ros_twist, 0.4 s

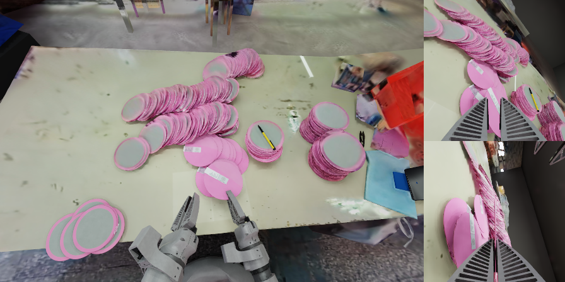R 614 -131 105, 97 19 -13, 16 -18 97, 3. L 599 2 218, 79 -32 -52, 15 -72 68, 21. Base. Camera 521 -37 777, 44 -8 -89, -14 -99 2

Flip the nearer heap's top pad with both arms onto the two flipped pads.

right_twist: {linear: {x: 0.037, y: 0.122, z: 0.085}, angular: {x: 0.99, y: -0.07, z: 0.04}}
right_gripper: {position: 0.000}
left_twist: {linear: {x: 0.000, y: -0.004, z: 0.005}, angular: {x: -0.03, y: 0.00, z: 0.00}}
left_gripper: {position: 0.022}
cmd_vel: {linear: {x: 0.000, y: 0.000}, angular: {z: 0.000}}
